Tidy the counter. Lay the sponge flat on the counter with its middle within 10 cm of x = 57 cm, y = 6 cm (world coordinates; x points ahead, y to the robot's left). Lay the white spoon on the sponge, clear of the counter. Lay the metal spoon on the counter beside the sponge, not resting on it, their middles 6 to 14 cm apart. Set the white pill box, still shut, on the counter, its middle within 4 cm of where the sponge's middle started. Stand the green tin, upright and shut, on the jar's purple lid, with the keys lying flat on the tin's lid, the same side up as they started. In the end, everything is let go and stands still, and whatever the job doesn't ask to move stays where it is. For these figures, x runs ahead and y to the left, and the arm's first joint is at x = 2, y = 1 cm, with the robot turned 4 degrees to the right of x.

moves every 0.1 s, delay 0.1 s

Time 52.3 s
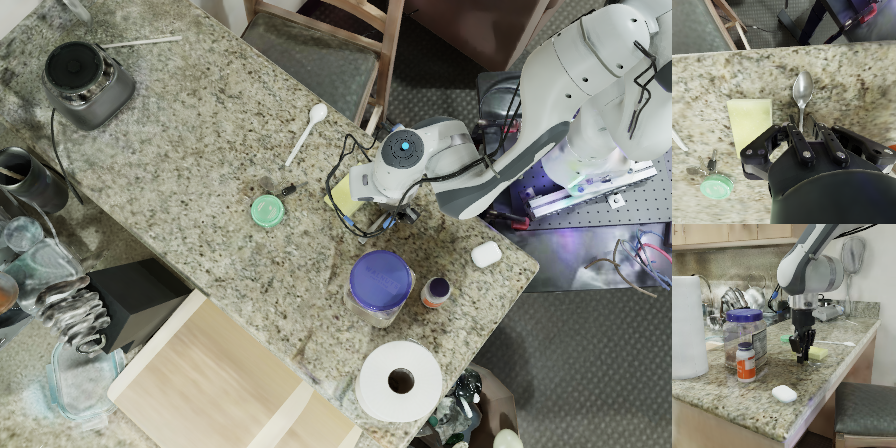C574 R531851352501600500573500432028e628728390

R500474501500498500500
R490458510500495501500
R481446520500494501500
R472458531500494501500
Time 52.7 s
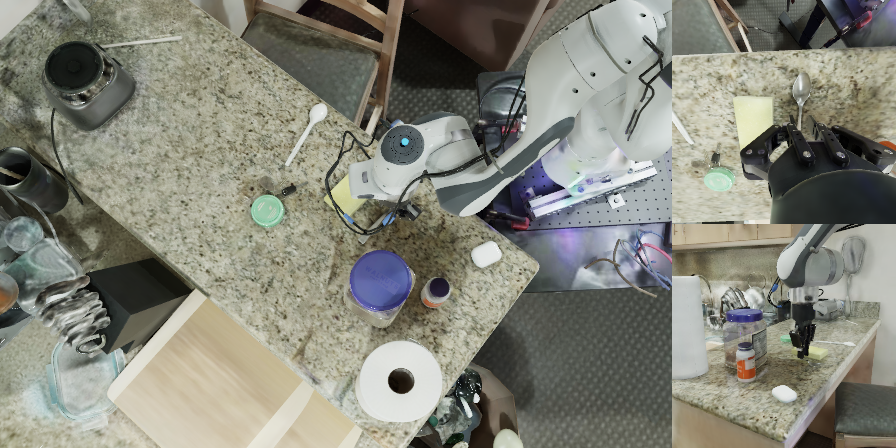C574 R529841355501600500576500435028e631727391

R467474537500494501500
R464491539500495500500
R472502528501496499500
R469507526501496499500
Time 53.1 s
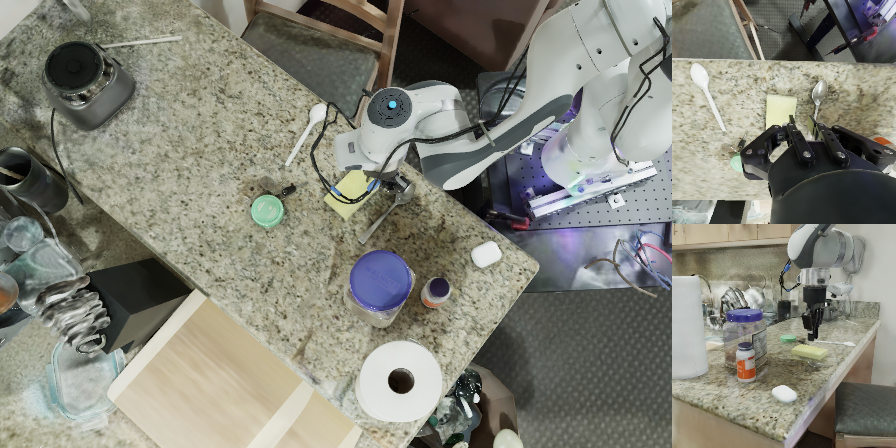C574 R522835365499600499579500439028e631727393

R466509526501495499500
R462509530501495499500
R467507526501496499500
R466508527501497499500
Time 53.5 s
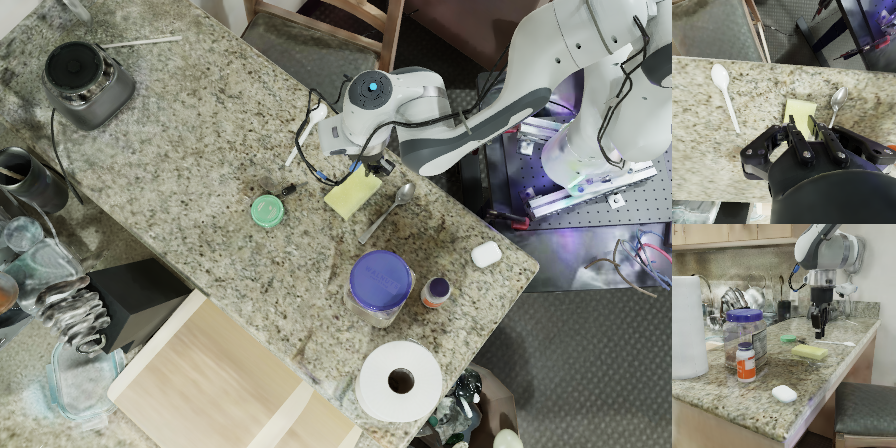C574 R514836373500600500582500443028e625728393

R465508527500496500500
R462508531500495500500
R468508525500496499500
R466509527500497499500
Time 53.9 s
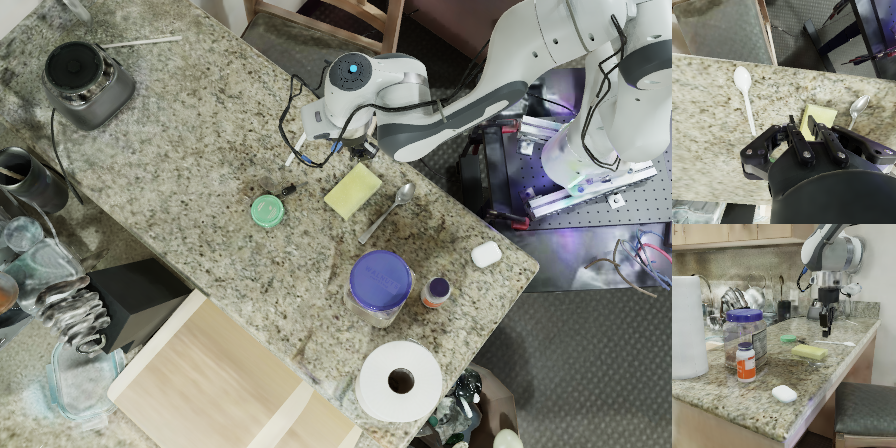C574 R505838383500600500585500447028e618731393

R464510527500496499500
R462510529500496500500
R468509524500497499500
R471510521501498499500
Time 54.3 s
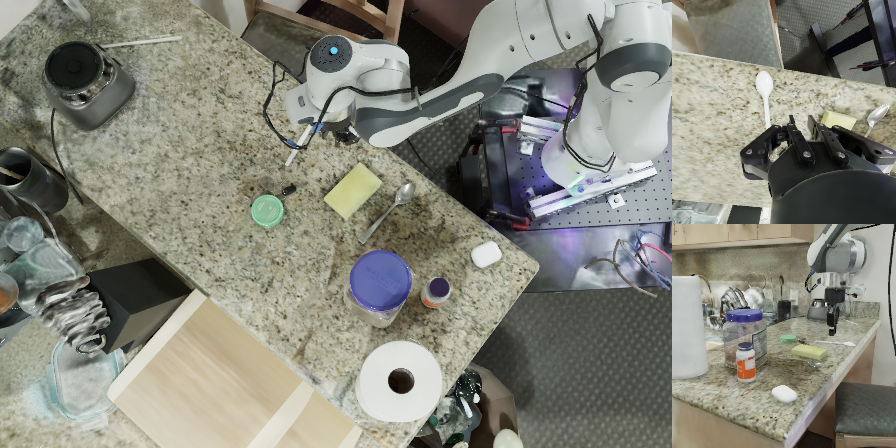C574 R498839391500600499586500450028e612733393

R474510517501498499500
R475509515
R478509513
R480508512500499500500
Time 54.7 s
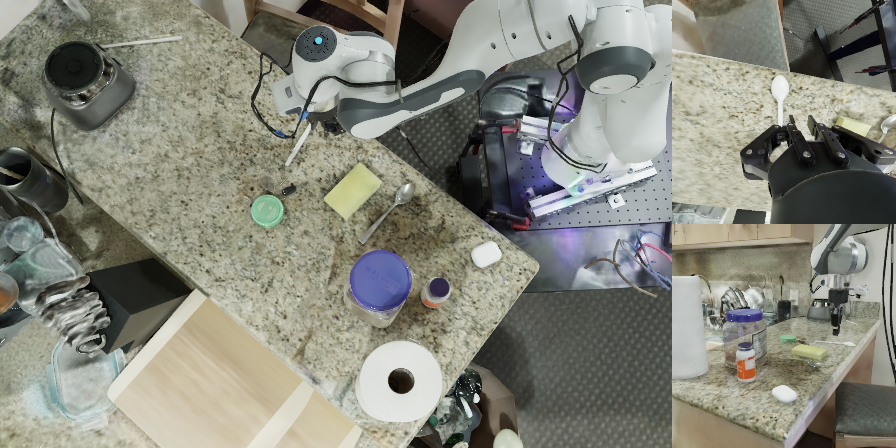C574 R493840395500600500587500451028e607735394

R484507509
R486507507
R487508507
R488509507
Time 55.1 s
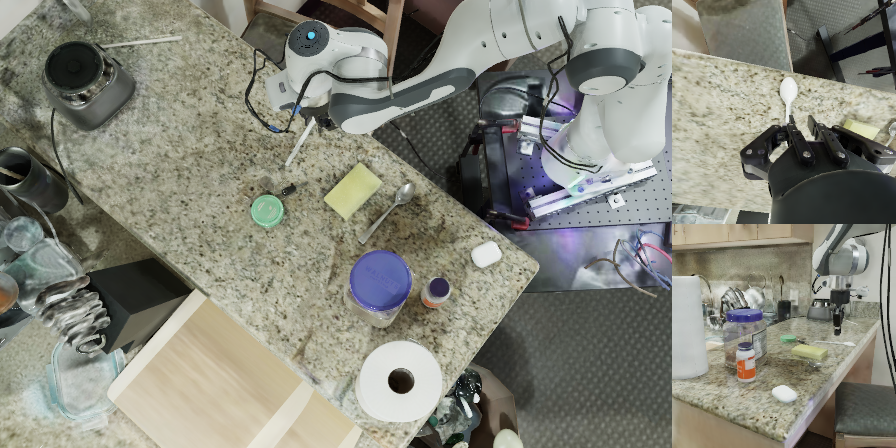C574 R491841398500600500588500452028e604737394

R488510507
R488510506
R489508504
R491507503
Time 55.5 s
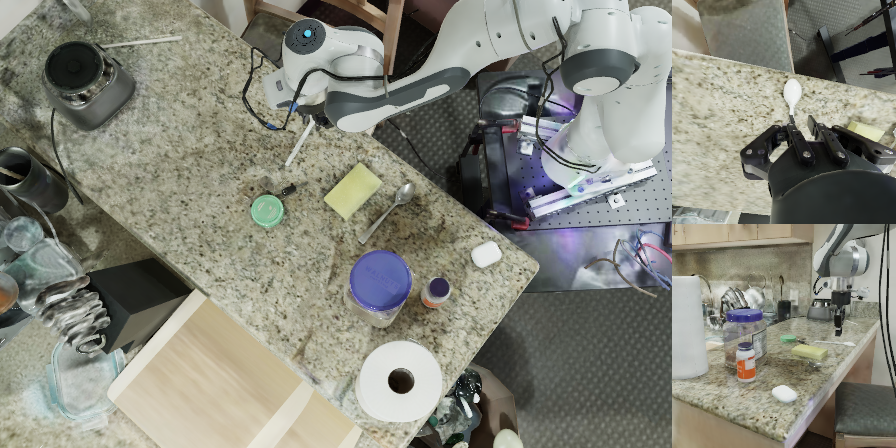C574 R489843399500600500588500452028e603738394

R492505502
R493505502
R493504502
R493505502
R494504501
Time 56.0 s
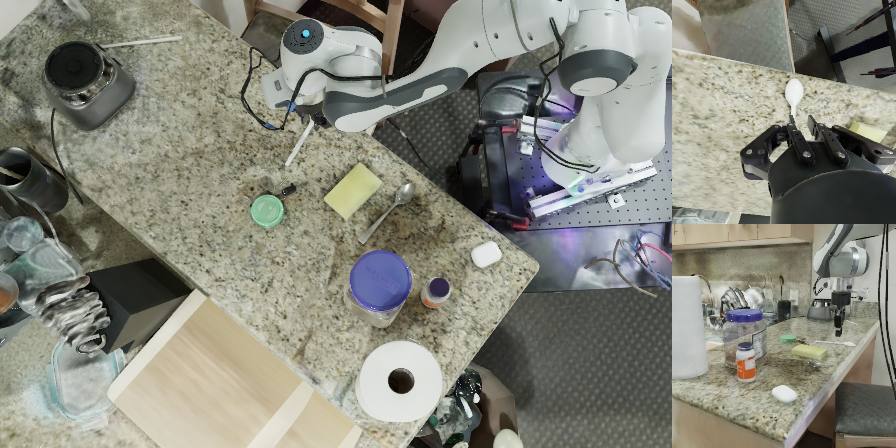C574 R489843399500600500588500452028e602738394

R495504501
R497502500
hold
hold
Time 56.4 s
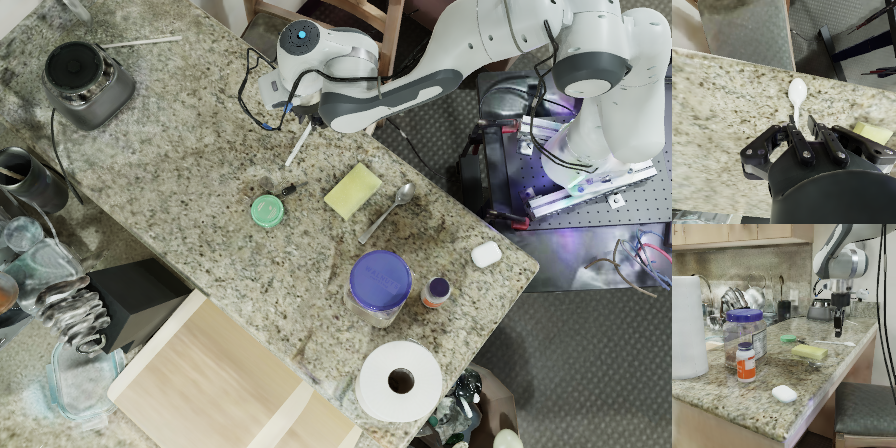C574 R487844400500600500588500452028e601739394

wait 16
R502501500
R502501500
hold
hold
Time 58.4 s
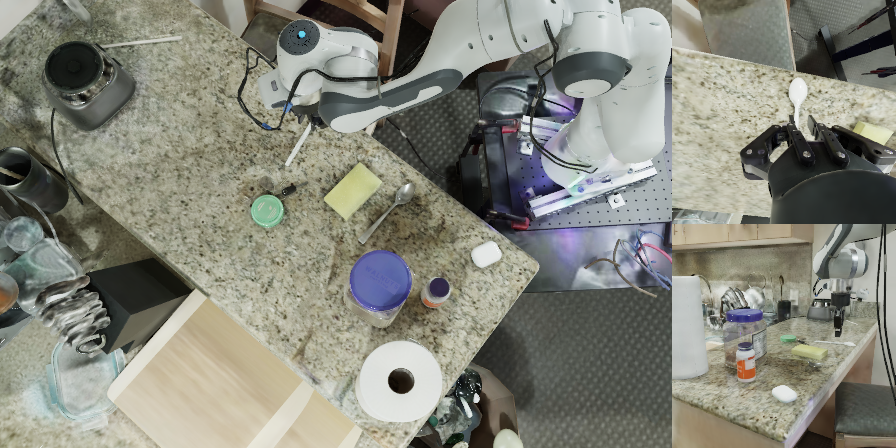C574 R487844400500600500588500452028e601739394

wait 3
R499507500
R498512500
R497514500
R495515500
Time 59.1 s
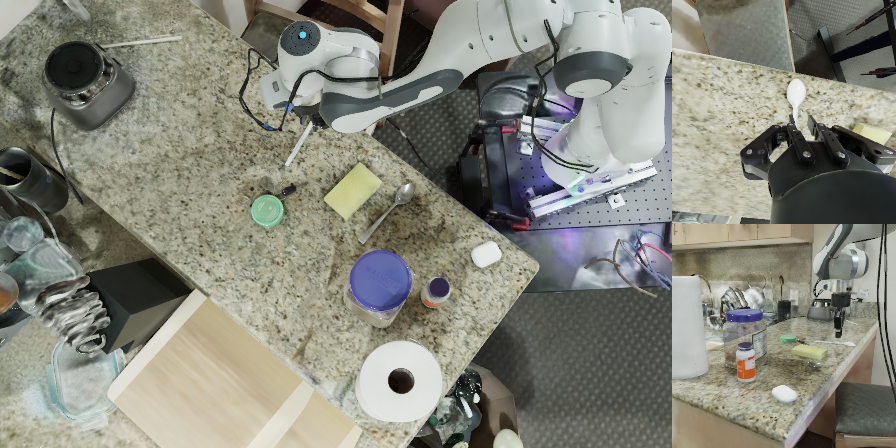C574 R489845400501600500588499452028e601739394

R493516500
R491516500
R490515500
R490514499
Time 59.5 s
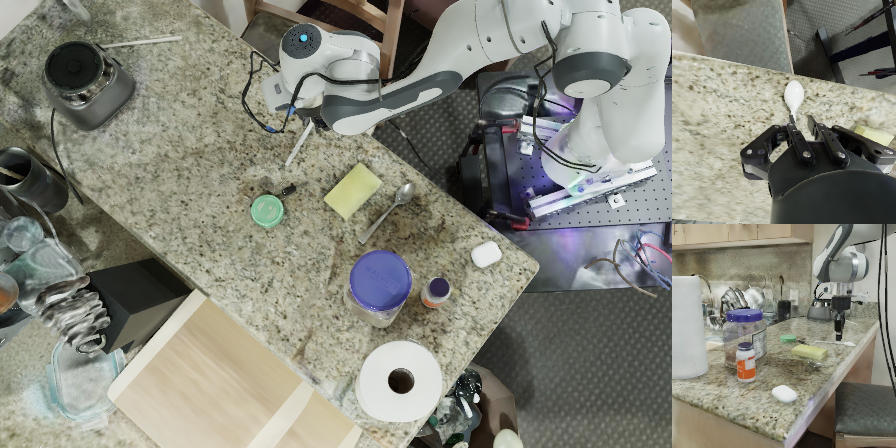C574 R490848400502600500587498451028e600739394

R489513499
R490513499
R490513500
R490511500
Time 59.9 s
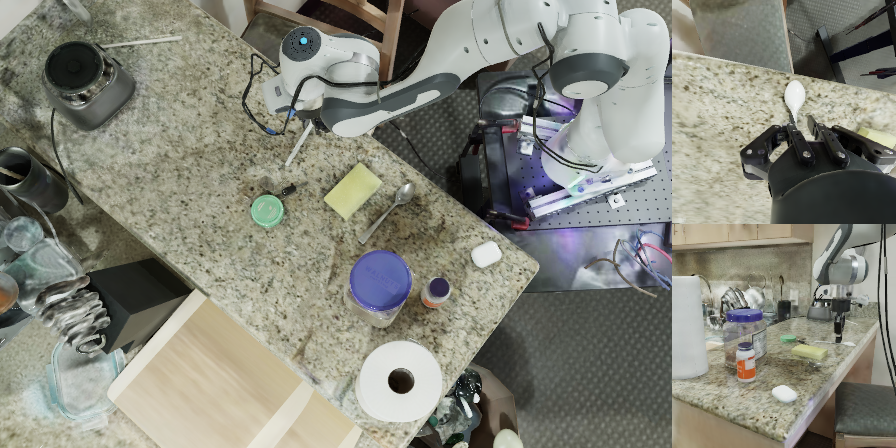C574 R489850400502600500587498451028e600740394

R490509500
R490507500
R490507499
R491506499
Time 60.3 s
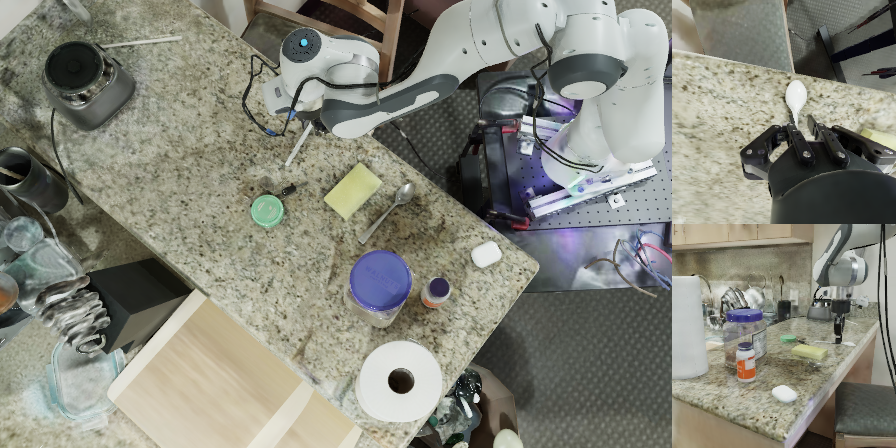C574 R488851400501600500587499452028e599740394

R494505499
R495502499
R496499499
R497498499
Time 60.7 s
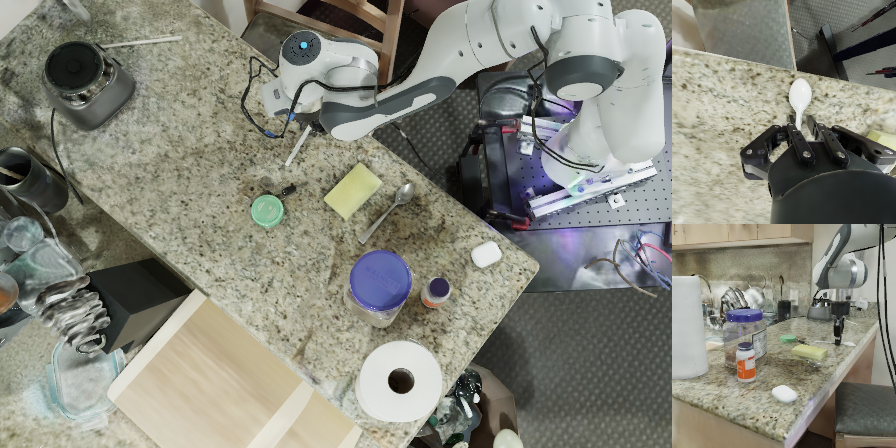C574 R487853400500600500588500452028e598741394

R498498500
hold
hold
hold
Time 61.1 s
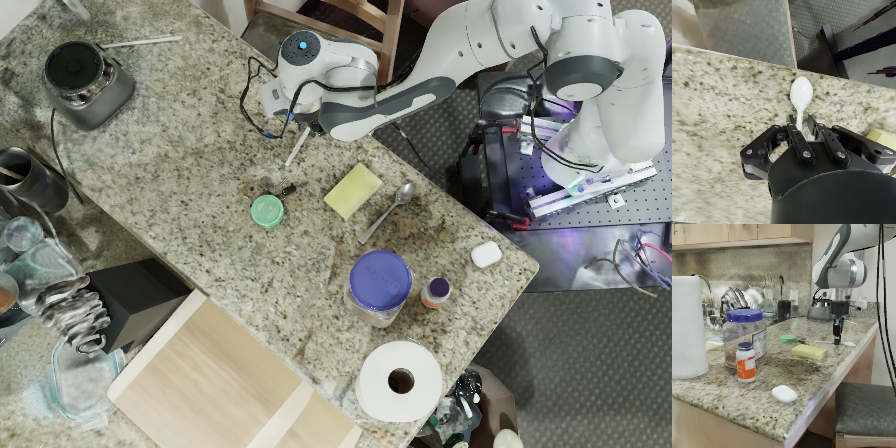C574 R487852399499600500588501452028e598741394

hold
hold
R501500501500500499472
R501500500500500499472
R501500500500500499476
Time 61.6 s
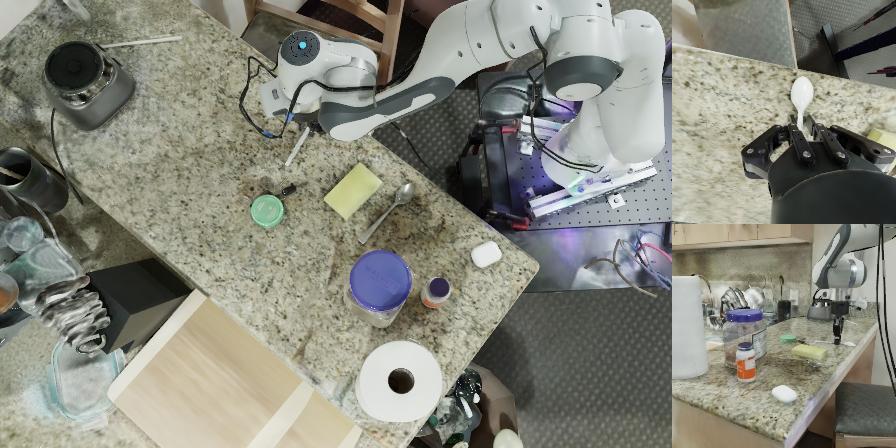C574 R486852400499600500588501452015e598741394

R502500500500499499486
R502500500500499499492
R502500500500500499492
R502500500500500499492
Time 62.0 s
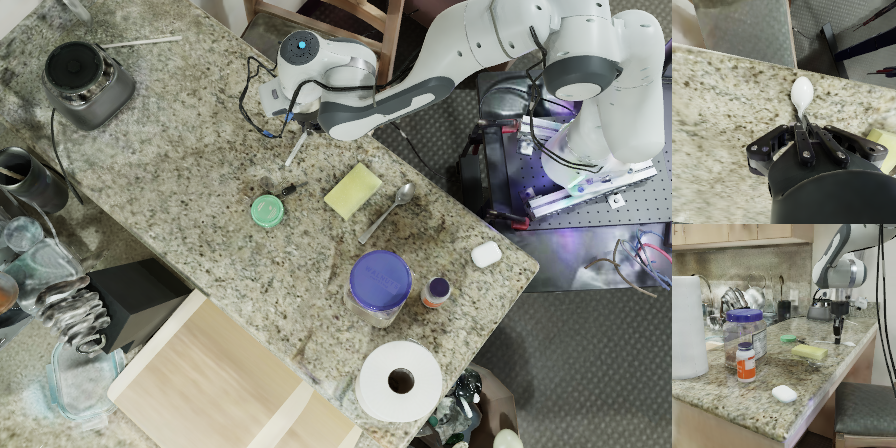C574 R487852400500600500588500452008e598741394

hold
hold
hold
hold
